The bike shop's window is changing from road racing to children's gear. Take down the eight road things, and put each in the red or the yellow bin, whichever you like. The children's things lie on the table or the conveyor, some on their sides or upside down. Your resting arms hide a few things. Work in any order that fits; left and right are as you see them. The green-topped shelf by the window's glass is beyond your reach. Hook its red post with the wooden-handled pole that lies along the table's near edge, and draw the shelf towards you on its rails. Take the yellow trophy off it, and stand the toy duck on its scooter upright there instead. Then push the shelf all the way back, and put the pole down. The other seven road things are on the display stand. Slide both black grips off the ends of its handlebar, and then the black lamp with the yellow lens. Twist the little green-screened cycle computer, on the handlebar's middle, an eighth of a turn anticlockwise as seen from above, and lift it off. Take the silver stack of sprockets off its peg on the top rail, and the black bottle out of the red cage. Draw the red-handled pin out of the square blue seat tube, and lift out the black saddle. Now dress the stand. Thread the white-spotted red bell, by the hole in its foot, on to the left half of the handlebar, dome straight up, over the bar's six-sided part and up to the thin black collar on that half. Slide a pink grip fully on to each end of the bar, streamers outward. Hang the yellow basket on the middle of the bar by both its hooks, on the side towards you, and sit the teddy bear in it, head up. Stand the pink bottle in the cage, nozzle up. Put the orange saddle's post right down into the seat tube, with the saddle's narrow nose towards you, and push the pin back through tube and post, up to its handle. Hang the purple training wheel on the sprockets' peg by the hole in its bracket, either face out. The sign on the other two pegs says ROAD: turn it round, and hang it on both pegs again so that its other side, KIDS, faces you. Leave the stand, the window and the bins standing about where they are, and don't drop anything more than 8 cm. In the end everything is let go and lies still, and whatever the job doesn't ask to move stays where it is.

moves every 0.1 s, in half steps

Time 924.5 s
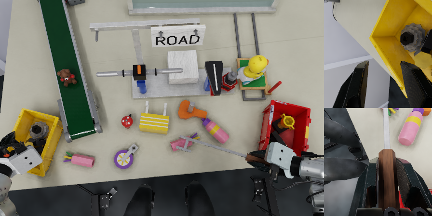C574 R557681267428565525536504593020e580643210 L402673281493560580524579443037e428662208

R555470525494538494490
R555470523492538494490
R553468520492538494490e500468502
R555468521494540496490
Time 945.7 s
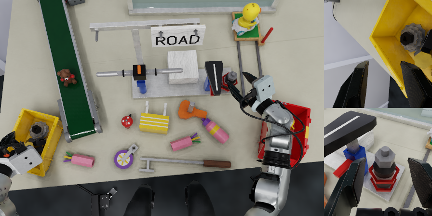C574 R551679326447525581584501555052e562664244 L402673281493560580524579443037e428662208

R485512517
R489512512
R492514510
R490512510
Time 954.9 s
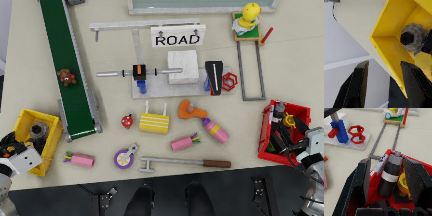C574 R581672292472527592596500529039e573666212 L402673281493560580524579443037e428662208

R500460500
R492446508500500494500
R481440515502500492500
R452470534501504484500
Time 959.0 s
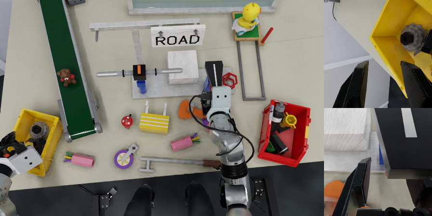C574 R535690320494547588600501506033e546676242 L402673281493560580524579443037e428662208

R506500506500502498467
R506498502500502498480
hold
hold
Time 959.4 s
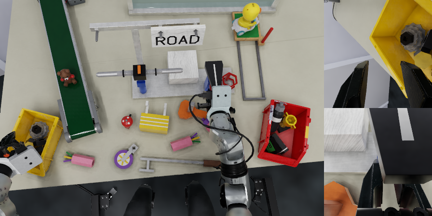C574 R535690320496547588600500505012e546676242 L402673281493560580524579443037e428662208

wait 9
R502498494
R503498488
R501498480
R501498476
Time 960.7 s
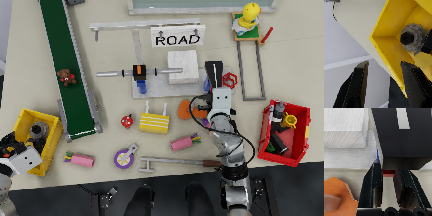C574 R536690318495547588600499505012e546677241 L402673281493560580524579443037e428662208

R502498466
R502500460
R502498458
R502498460
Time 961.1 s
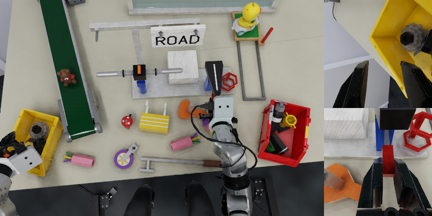C574 R537690312496546588600499505012e547679237 L402673281493560580524579443037e428662208

R499500474
R493506486
R494508494
R496510494
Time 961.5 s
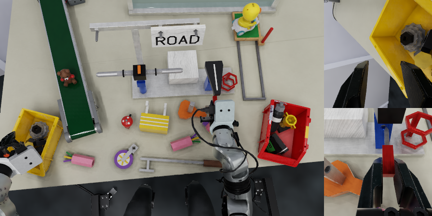C574 R537689310496546589600499505012e547680235 L402673281493560580524579443037e428662208

R496508494
R494508494
R496506494
R498506496
R500504498
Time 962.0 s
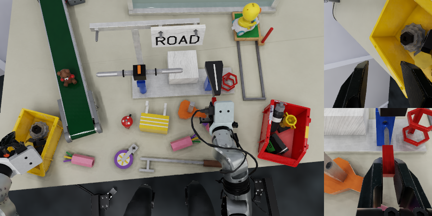C574 R536690309496547588600500505012e547680235 L402673281493560580524579443037e428662208

hold
hold
hold
R519502487500506498490
R539502474498512494490
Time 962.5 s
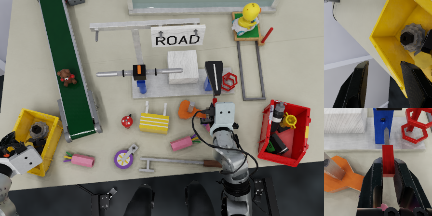C574 R538691308498547588600499503012e547681233 L402673281493560580524579443037e428662208

R564498455497518486490
R581496444495522480490
R594498424495524476490
R596496414497522474490
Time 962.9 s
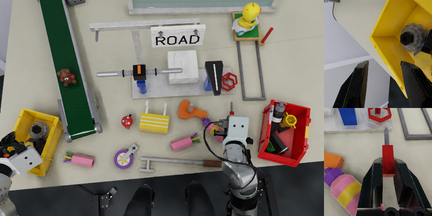C574 R551692297514550585599489490012e550682225 L402673281493560580524579443037e428662208

R566502411497504486490
R534506413496486498490
R499504426497470512490
R483498439499464520490e550458408
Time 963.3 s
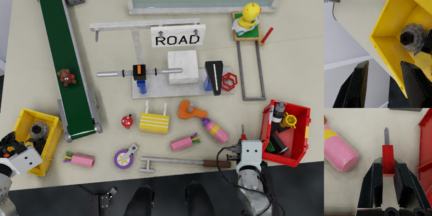C574 R557695281507554584599489499012e557680208 L402673281493560580524579443037e428662208

R483492441497462524490e550444416
R491492436491462522490
R509496438485464511490
R524498447484464501490
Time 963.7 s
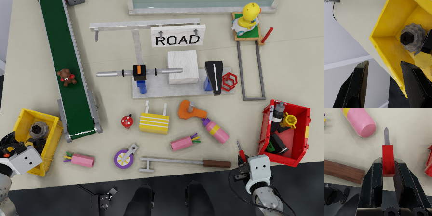C574 R555695269481560577597501523012e565670194 L402673281493560580524579443037e428662208

R525518469488478497490
R521532489496492496490
R514534499
R510532496
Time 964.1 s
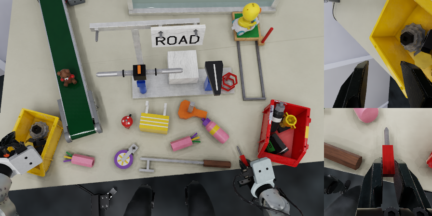C574 R557699267475562574595502530012e566666192 L402673281493560580524579443037e428662208

R512526495
R512524495
R512516495
R512510495
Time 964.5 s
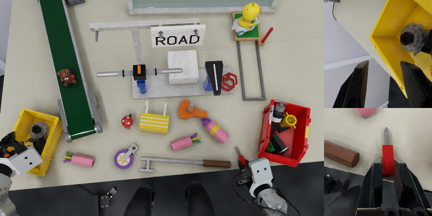C574 R557702267475562574595502530012e566666191 L402673281493560580524579443037e428662208

R512504495
R510504494
R510504494
R510504494
R510502496
